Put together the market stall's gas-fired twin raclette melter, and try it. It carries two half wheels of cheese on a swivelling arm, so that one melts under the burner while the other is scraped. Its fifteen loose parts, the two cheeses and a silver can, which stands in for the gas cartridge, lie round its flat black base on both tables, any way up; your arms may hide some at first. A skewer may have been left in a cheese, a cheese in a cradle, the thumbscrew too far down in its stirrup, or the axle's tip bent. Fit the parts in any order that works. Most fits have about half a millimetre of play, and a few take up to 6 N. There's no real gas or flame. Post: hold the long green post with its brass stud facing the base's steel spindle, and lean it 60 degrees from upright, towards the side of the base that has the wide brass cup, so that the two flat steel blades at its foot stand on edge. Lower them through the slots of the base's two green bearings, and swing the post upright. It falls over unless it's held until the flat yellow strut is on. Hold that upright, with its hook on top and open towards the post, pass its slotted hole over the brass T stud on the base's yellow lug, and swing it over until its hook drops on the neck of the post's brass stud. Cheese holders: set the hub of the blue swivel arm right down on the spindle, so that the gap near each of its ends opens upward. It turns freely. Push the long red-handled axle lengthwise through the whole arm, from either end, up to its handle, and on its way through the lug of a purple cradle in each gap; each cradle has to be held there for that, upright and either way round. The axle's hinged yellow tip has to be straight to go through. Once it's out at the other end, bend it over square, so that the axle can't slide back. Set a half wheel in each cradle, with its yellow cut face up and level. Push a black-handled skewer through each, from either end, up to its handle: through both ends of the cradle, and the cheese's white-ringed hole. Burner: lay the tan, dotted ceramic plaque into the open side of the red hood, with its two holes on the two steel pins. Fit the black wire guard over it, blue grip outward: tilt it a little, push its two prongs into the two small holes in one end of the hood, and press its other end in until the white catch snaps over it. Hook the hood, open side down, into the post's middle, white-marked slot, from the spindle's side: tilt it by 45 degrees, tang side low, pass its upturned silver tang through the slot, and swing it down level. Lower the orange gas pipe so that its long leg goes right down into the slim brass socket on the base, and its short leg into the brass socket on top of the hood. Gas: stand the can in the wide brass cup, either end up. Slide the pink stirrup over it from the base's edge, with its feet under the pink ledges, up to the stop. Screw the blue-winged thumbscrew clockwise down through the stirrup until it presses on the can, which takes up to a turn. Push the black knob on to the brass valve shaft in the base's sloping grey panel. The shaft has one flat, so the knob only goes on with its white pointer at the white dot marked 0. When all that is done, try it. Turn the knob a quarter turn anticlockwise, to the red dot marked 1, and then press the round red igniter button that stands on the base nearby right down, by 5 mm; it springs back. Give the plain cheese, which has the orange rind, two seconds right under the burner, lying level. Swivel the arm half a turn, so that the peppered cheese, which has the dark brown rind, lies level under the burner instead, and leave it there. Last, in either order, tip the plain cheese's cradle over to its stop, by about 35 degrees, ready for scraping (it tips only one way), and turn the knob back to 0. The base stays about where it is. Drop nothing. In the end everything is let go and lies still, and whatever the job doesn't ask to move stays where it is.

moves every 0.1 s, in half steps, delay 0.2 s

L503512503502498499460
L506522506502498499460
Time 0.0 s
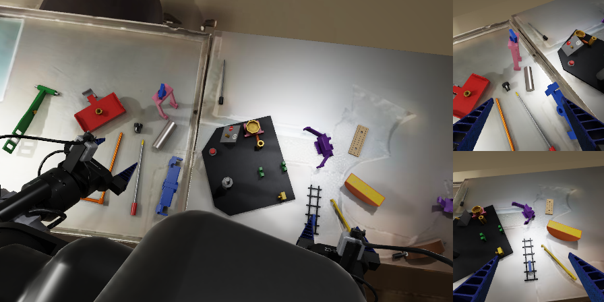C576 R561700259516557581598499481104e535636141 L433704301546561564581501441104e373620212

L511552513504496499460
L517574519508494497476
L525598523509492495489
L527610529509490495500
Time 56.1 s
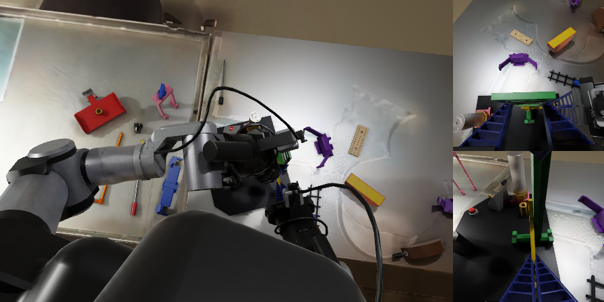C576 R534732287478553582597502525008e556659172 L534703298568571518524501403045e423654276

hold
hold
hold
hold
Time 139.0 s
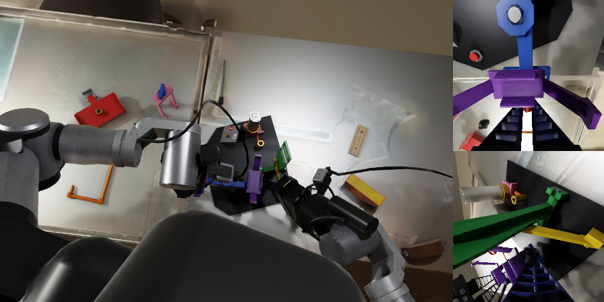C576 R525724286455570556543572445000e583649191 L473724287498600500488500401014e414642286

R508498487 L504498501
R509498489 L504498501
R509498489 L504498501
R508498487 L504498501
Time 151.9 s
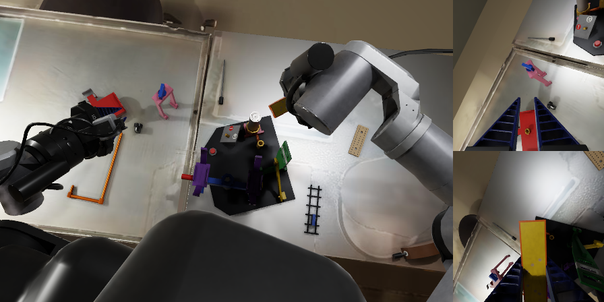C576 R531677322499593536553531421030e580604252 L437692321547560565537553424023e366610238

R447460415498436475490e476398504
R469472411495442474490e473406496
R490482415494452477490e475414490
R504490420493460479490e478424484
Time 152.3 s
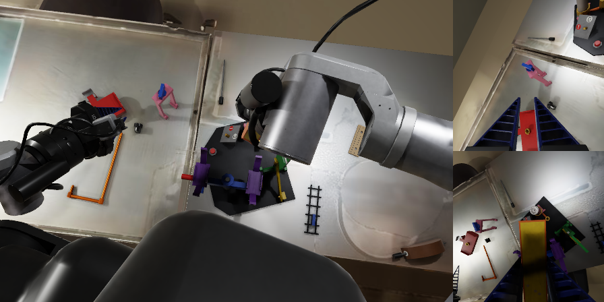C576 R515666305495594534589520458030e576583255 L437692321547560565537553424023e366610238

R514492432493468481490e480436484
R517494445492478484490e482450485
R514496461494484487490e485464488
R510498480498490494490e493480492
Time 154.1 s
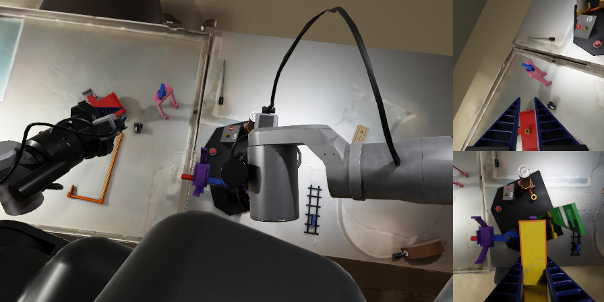C576 R517689286502596526600501490030e569583258 L437692322547560565537553424023e366610238

R503564497e503572503
R502542499e509562497
R499528496
R497510503
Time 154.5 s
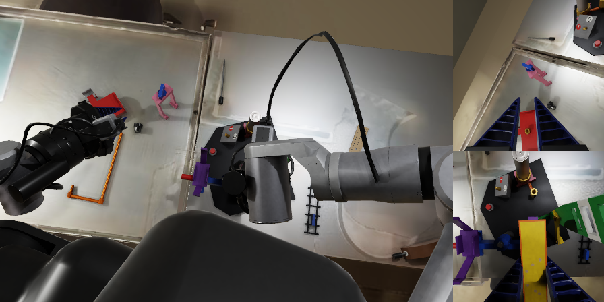C576 R518704285502597526600500490030e568595261 L437692322547560565537553424023e366610238

hold
hold
hold
R500502500499502498490
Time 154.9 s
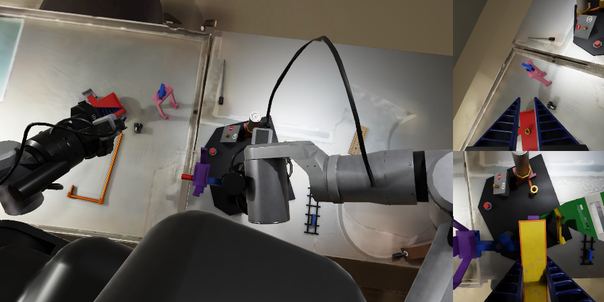C576 R517706285502597526599500490030e569599261 L437692322547560565537553424023e366610238

R501504497497504499490
hold
R500502500498504501490e509522495
R499504498e511526494
R499504498498504501490
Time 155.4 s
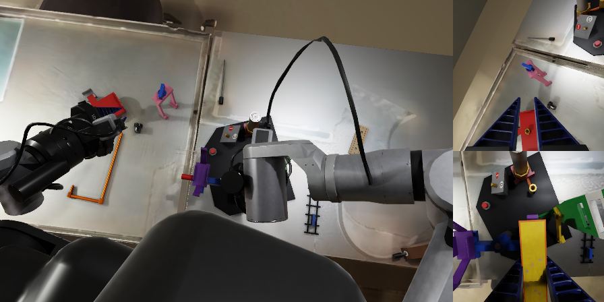C576 R518707284503597524599500488030e568600261 L437692322547560565537553424023e366610238

R501506502
R501510502
R500512500
R502508499
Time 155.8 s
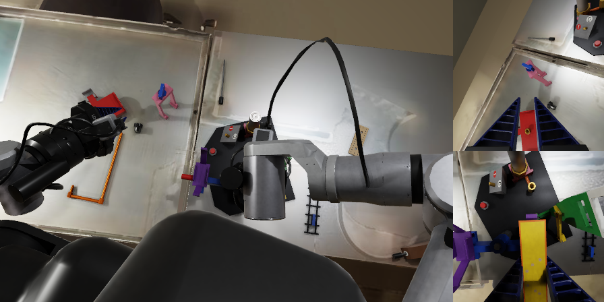C576 R517708284503597523599500486030e569603260 L437692322547560565536553424023e366610238

R500506500e506520494
R500510500e506524494
R500512500
R501510502
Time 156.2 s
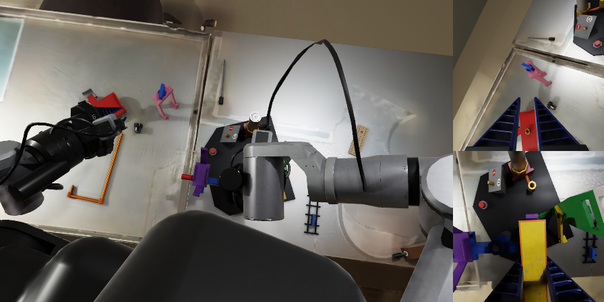C576 R517710284504597523599500486030e569606260 L437692322547560565536553424023e366610238

R500510500
R502510499
R500508500
R500506500e502516495
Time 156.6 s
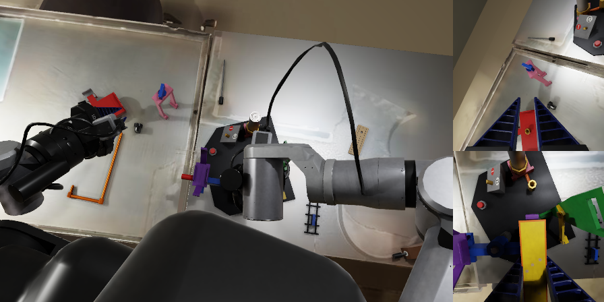C576 R517712284503597523599500486030e569608259 L437692322547560565536553424023e366610238

R500504500e504516494
hold
hold
hold
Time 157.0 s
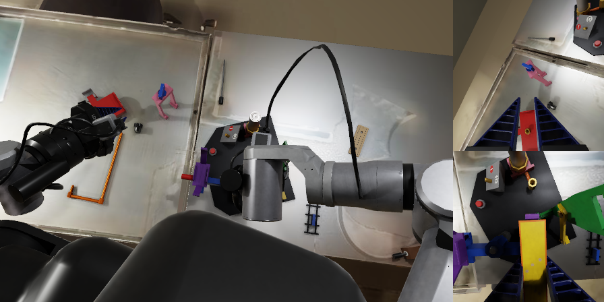C576 R517713284503597523599500486030e570610259 L437692322547560565536553424023e366610238

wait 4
R501500496500510500490
R499500490500518500490
R496500482500526500490
R495500479500532500490
R492500477500534500490
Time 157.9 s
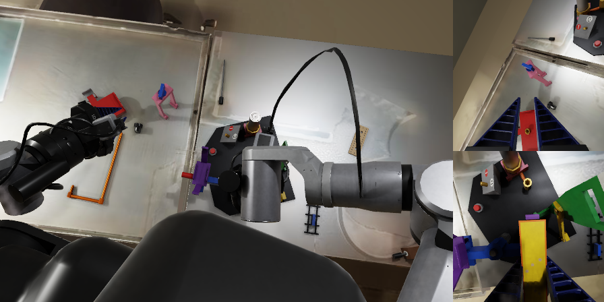C576 R518713284505597523598500479030e570611258 L437692322547560565536553424023e366610238

R490500478500534500490
R490500476498532501490
R488500477498534501490
R486500477500534500490
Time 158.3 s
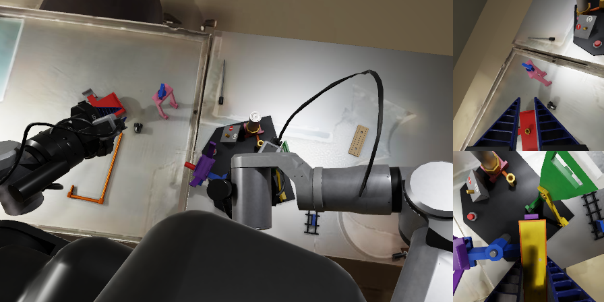C576 R516713279512597521587500451030e567615259 L437692322547560565536553424023e366610238

R485500480500534500490
R483500482498534501490
R483502482498534501490
R482502485500534500490
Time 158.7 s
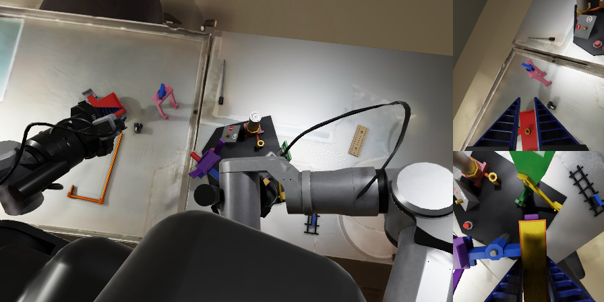C576 R514713275517597517571500430030e564618259 L437692322547560565536553424023e366610238

R482500485500532500490
R485500488500524500490
R489500493500516500490
R494500496500508500490
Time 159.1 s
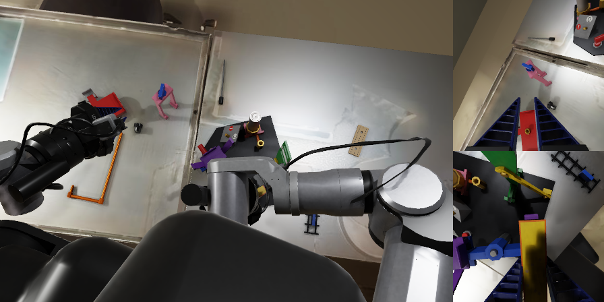C576 R511713272520597512552500415030e561621259 L437692322547560565536553424023e366610238

hold
hold
hold
L498504507496494499506
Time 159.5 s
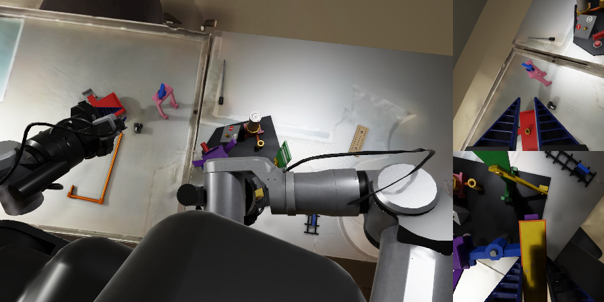C576 R510713271521597511548500412030e559622259 L437692322547560565536553424023e367610238

L495508516490490497506
L499516534482478491500
L501526551475468490500
L520524557473462488500
L532524557471456489500
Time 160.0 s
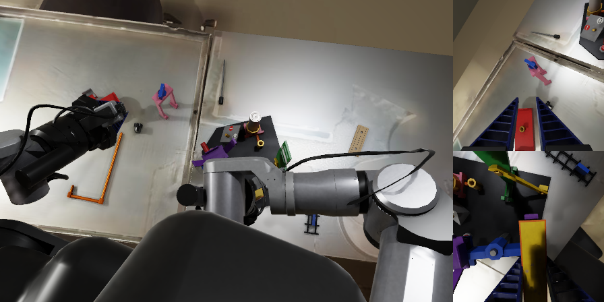C576 R510713271521597511548500412030e559622259 L436694327541565564549543424028e368612245

L557524550472454486500
L573528545474454486500
L593540536476454487500
L604548532479454488500
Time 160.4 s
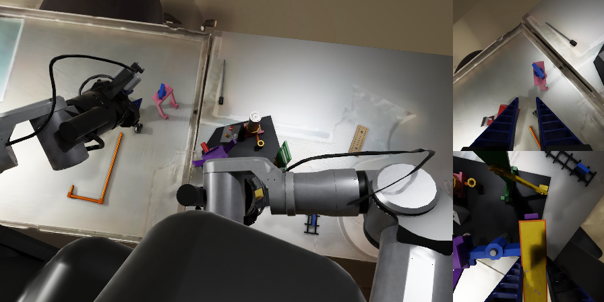C576 R510713271521597511548500412030e559622259 L444700338526576560575522438028e377625261

L611558521482458489500
L605564515485462493500
L601572505485466494500
L597574505488468496500
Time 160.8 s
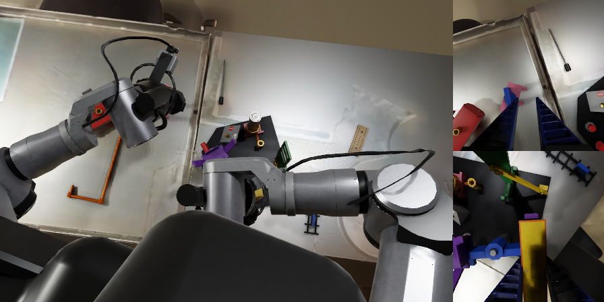C576 R510713271521597511548500412030e559622259 L465711344514583555593508465028e401646272

L583570501490474497500
L571564497493478498500
L554552498496482499500
L546542497496488499500
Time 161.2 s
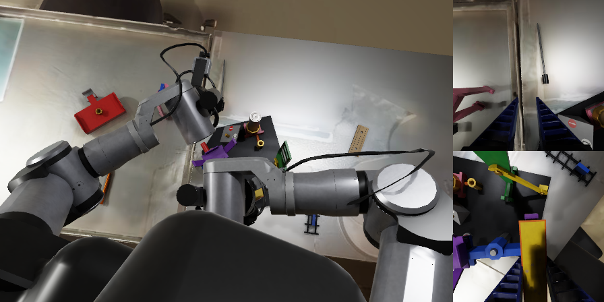C576 R510713271521597511548500412030e559622259 L483724345506586551599502484028e425655275

L525528500496492499500
L516518499497494499500
L508508499
L504502499
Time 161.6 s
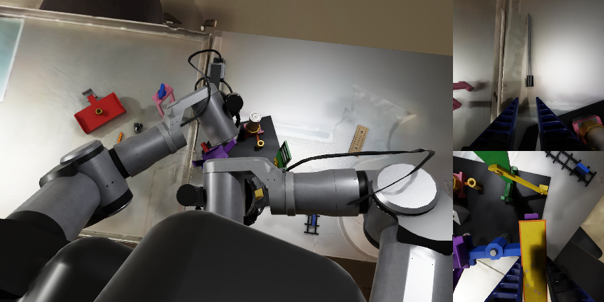C576 R510713271521597511548500412030e559622259 L492733345502587549600501494028e439655276

hold
hold
L501510504500502500500
L501518510
L502524512498502501500
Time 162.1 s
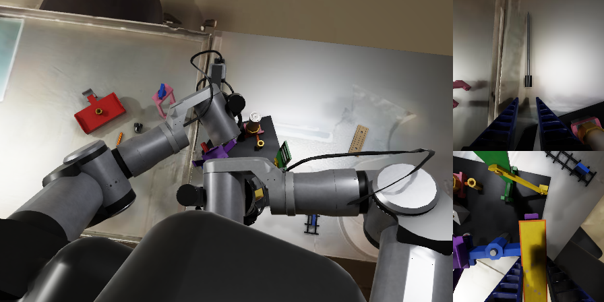C576 R510713271521597511548500412030e559622259 L493734345502587549600501495028e441655276

L505526513
L501528515
L500528513e521482518
L501522508e517482518
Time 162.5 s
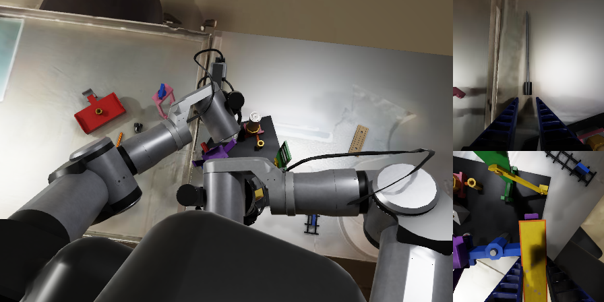C576 R510713271521597511548500412030e559622259 L493738348502588548600501494028e444653277

L498516511
L499510504
L501504497
hold
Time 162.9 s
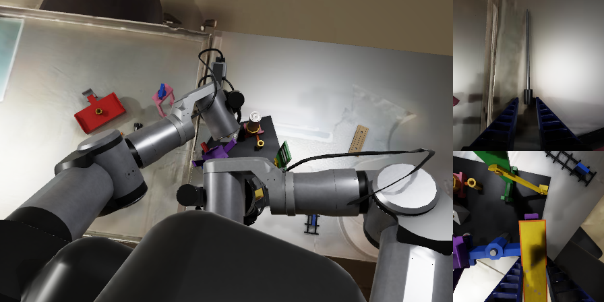C576 R510713271521597511548500412030e559622259 L493742351502588548600501494028e447651280

L503502497
hold
hold
hold
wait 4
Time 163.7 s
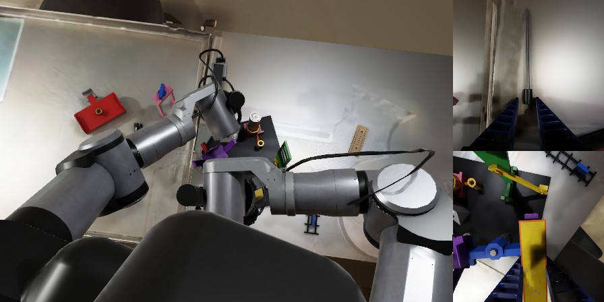C576 R510713271521597511548500412030e559622259 L493743350502588548600501494028e448651280

L500500500500502500471
L500500500500502500471
L498498501500500500485
L498498501500500500488
L498498501500500500488
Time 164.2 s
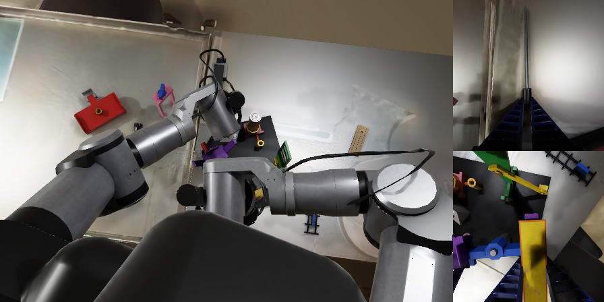C576 R510713271521597511548500412030e559622259 L494743350503588548600501493013e447651280

L500500500500500500488
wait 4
L500486500
L500472500
L491458493495502498490
L481452483490504497490
L459446468481506494490
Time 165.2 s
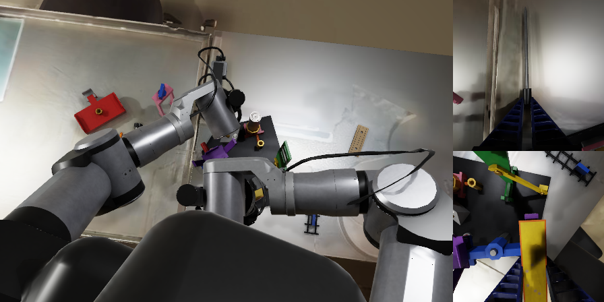C576 R510713271521597511548500412030e559622259 L493739350502588547600501493013e444651280

L446444449471510491490
L431434441468512488490
L432426431468514486490
L431422429471514483490
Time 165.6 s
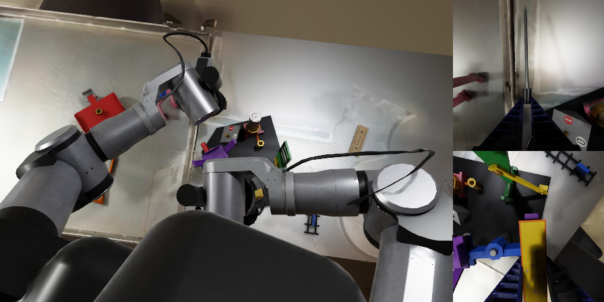C576 R510713271521597511548500412030e559622259 L483729340508595529599495487013e427650281

L438422424474516479490
L440422419478516480490
L443424416480518479490
L448428410483518476490
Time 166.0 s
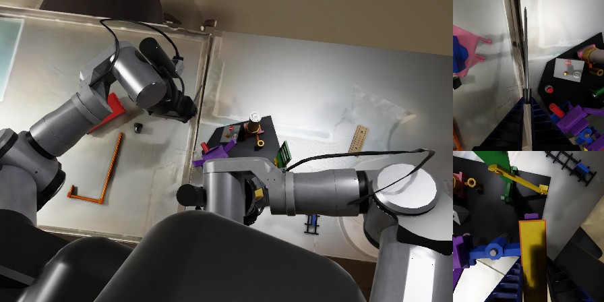C576 R510713271521597511548500412030e559622259 L469713324524597505595478479012e406645278

L451432407485518474490
L457440394488520472490e413460426
L460448391495520472490e419460412
L470464381498522471490
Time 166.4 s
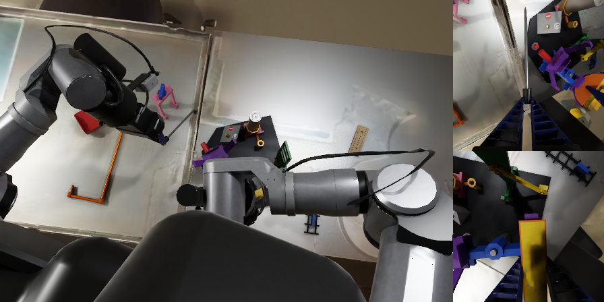C576 R510713271521597511548500412030e559622259 L460700306539591489587459472012e390641269

L477476379500520468490
L489496375504520469490
L495512375509522470490
L504528376507522472490
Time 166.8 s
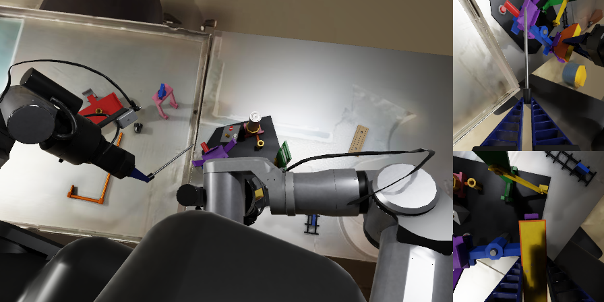C576 R510713271521597511548500412030e559622259 L453692279559578478567438458013e377635244

L510542387509518476490
L515548402508516480490
L516548416507514483490
L516544444504510488490
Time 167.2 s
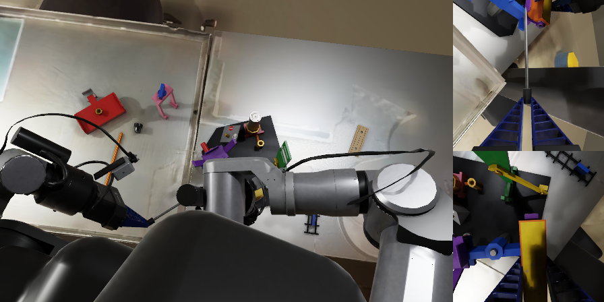C576 R510713271521597511548500412030e559622259 L455699255569567474545431443013e378635221

L519538462502506493490
L519524487
L518512502
L509504507
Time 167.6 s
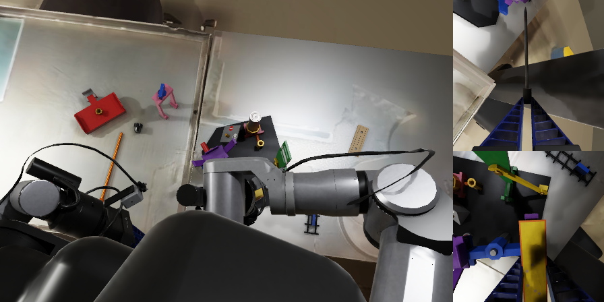C576 R510713271521597511548500412030e559622259 L458707244573562471535430438013e382637213

hold
hold
hold
R500500500499498503490 L503502501
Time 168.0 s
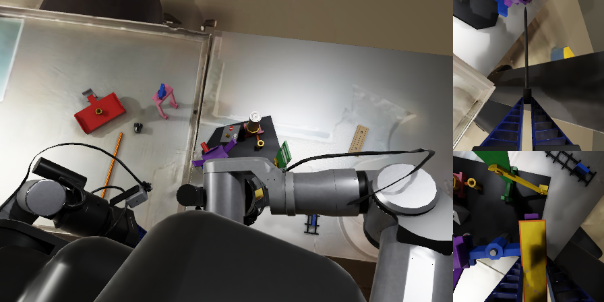C576 R510713271521597511548500412030e559622259 L460708245573562471535430438013e383639214

R501500502496498506490 L506502500499498498490
L509502501
L511502501
L506502500
hold
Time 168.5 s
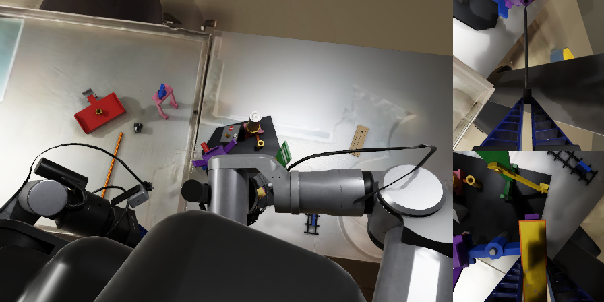C576 R510713271519598510549499413030e561622259 L461709245574561472535430438013e383639214

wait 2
L502500499
L503500501
L505500502
L508500504
L508500504
L508498504
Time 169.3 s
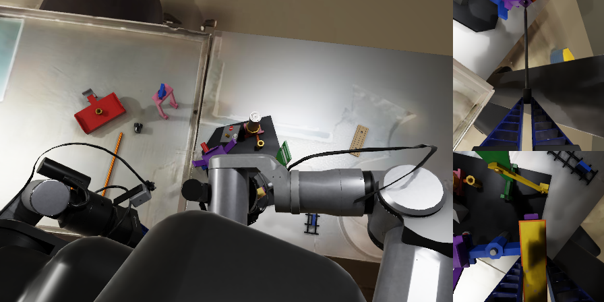C576 R510713271519598509549499413030e561622259 L462709245574561472535430438013e384640215

L508498504
L508498506
L508498506
L508498504
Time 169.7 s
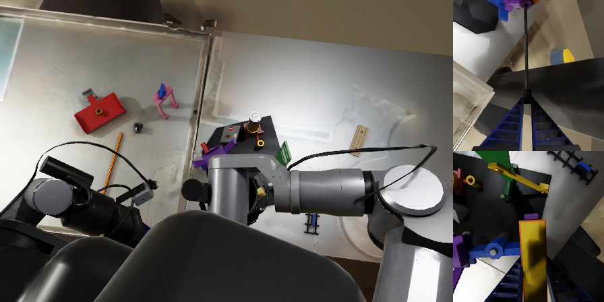C576 R510713271519598509549499413030e561622259 L463709246574561472535429438013e384641215

L510498505
L510500505
L508498504
L508498504
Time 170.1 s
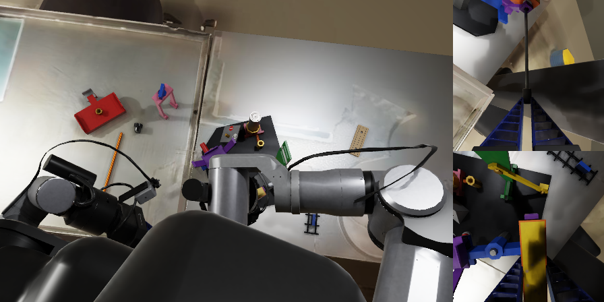C576 R510713271519598509548499413030e561622259 L465709247574561471535429438013e385642216

L508500506
L511498507
L511496507
L500500500500500500490
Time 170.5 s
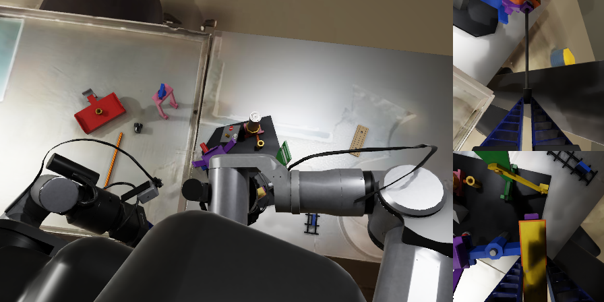C576 R510713271519598509548499413030e561622259 L466709247573562471535430438013e385643217

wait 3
R500500500502498499490 L501498497
R500500500503496497490 L501498496501498502490
R503500501504496494490 L500496494
R504500501504496494490 L500494494499498503490
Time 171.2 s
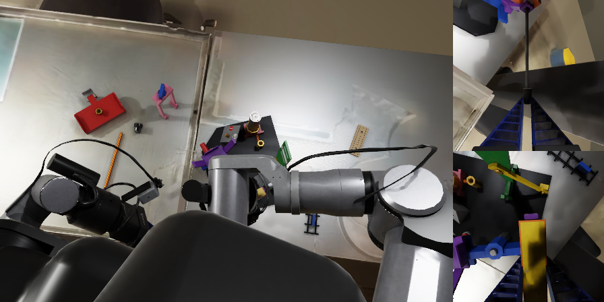C576 R510713271519598510549500413030e561622259 L466710246573562471536429439012e385642217

R505500502504496494490 L500494494
R507500502504496492490 L500494494501498502490
R507500502502498495490 L501496496
R507500502 L502496499
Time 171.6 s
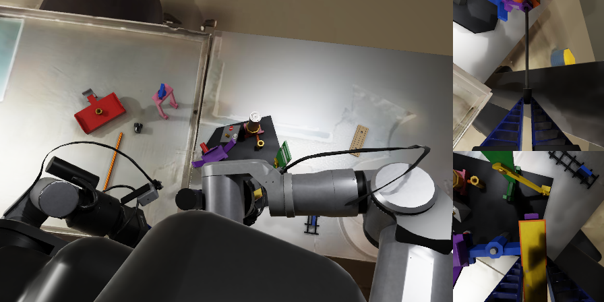C576 R509713271522597513552500414030e559622260 L465709245572563472538430440012e385642216

R507500502
R507500502
R507500502
R504500501
hold
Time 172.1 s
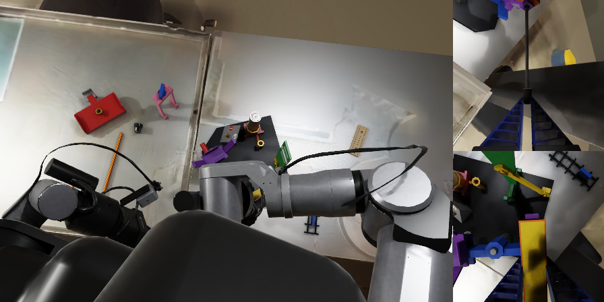C576 R510713271523596514552500415030e558622260 L465709245572563472539430440012e385641215

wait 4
L500502500
L501502502
hold
L500502500
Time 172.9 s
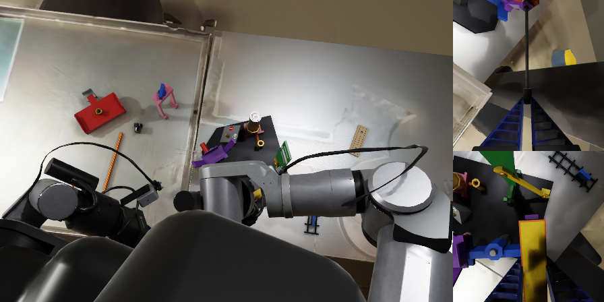C576 R510713271523596514552500415030e558622260 L466709245572563472539430440012e385641215

L500504500499502498490
hold
L499504498
L502502499
